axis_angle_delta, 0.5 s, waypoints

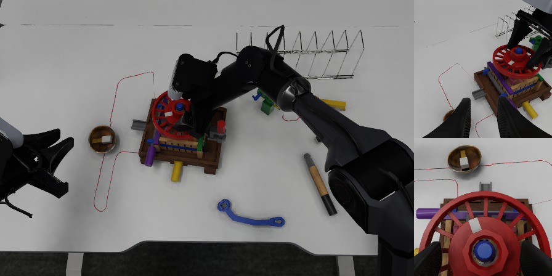R 381 52 139, 5 62 -78, 99 -15 -5, 69. L 260 245 250, 74 -49 -46, -55 -83 1, 23. Camera -7 -10 853, 42 1 -91, 2 -100 -1

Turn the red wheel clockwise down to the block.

right position: 0.3 0.0 0.3; rotation: 0.31 -0.85 -0.42 0.9; gripper: 7.0
left position: 0.0 0.0 0.0; rotation: -0.10 -0.79 -0.60 0.1; gripper: 2.3
